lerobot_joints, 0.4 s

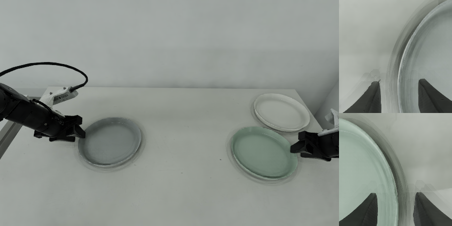R joints -23 105 -52 50 37 -48, 358 -347 38, 39 30 -87, -17 -91 -39, 29. L joints 13 112 -67 -44 44 39, 409 296 37, 31 -37 -88, 1 -92 39, 29. Camera 9 33 523, 72 -2 -70, 0 -100 2
{"right_j1.pos": -23.5, "right_j2.pos": 105.1, "right_j3.pos": -52.5, "right_j4.pos": 50.0, "right_j5.pos": 37.2, "right_j6.pos": -48.4, "right_grip.pos": 32, "left_j1.pos": 13.2, "left_j2.pos": 112.3, "left_j3.pos": -67.1, "left_j4.pos": -43.6, "left_j5.pos": 43.6, "left_j6.pos": 38.5, "left_grip.pos": 33}

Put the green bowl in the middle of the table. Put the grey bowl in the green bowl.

{"right_j1.pos": -22.3, "right_j2.pos": 106.8, "right_j3.pos": -51.1, "right_j4.pos": 52.9, "right_j5.pos": 34.6, "right_j6.pos": -51.5, "right_grip.pos": 25, "left_j1.pos": 12.2, "left_j2.pos": 113.6, "left_j3.pos": -65.8, "left_j4.pos": -45.5, "left_j5.pos": 40.5, "left_j6.pos": 40.6, "left_grip.pos": 25}
